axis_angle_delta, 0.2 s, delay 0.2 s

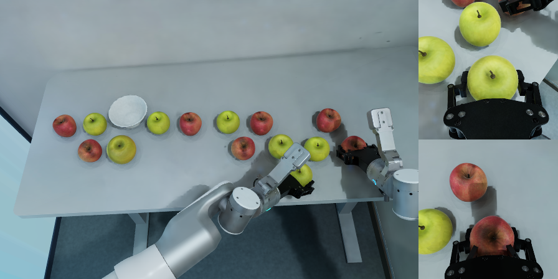R 625 -304 32, 76 11 -64, 13 -99 -1, 56. L 553 -155 31, 56 -60 -57, -73 -68 0, 64. Camera 163 -6 874, 51 8 -85, 1 -100 -8

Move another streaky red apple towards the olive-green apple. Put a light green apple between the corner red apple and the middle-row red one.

right position: -0.1 0.0 0.6; rotation: -0.20 -0.98 -0.07 0.1; gripper: 1.5
left position: -0.1 0.0 1.0; rotation: 0.48 0.74 -0.48 0.2; gripper: 2.3
